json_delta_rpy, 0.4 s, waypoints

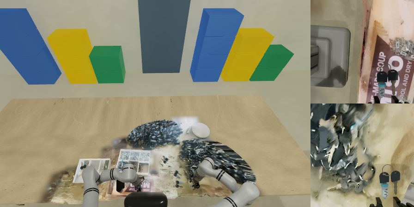R 247 -314 52, -3 6 -100, -92 -38 0, 25. L 236 54 68, 1 -14 -99, 100 9 0, 25. Camera -42 -28 1208, 68 -3 -73, -3 -100 1

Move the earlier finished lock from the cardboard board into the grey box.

{"right": {"position": {"x": 1.2, "y": -4.6, "z": -37.3}, "rotation": {"roll": 0.1, "pitch": 0.2, "yaw": -0.3}, "grip": 0.39}, "left": {"position": {"x": 0.1, "y": 1.2, "z": -36.2}, "rotation": {"roll": 0.0, "pitch": 0.1, "yaw": 0.2}, "grip": 0.41}}
